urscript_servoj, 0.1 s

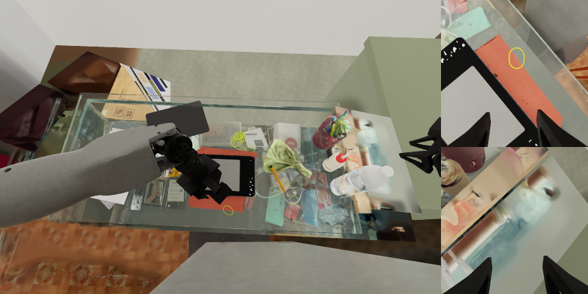R joints 43 -49 -32 114 -11 -32 53, 374 -488 113, 45 33 -83, 68 -73 7, 48. L joints 37 58 -73 -127 -8 18 70, 267 84 89, -29 -35 -89, -74 68 -2, 43. Torso joints -52. Base. Head 0 69. Camera 161 59 701, 36 0 -93, -1 -100 0
servoj([0.7553, -0.8545, -0.5627, 1.9910, -0.1837, -0.5669, 0.9337]) # right
rq_move(119) # right
servoj([0.6406, 1.0172, -1.2785, -2.2244, -0.1472, 0.3141, 1.2300]) # left
rq_move(133) # left
set_torso([-0.052])
set_base([0.000, 0.000, 0.0000])
set_head([0.0000, 1.2095])

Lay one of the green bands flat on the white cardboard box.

rq_move(116) # right
servoj([0.6259, 0.9961, -1.2964, -2.2308, -0.1796, 0.3496, 1.2091]) # left
rq_move(131) # left
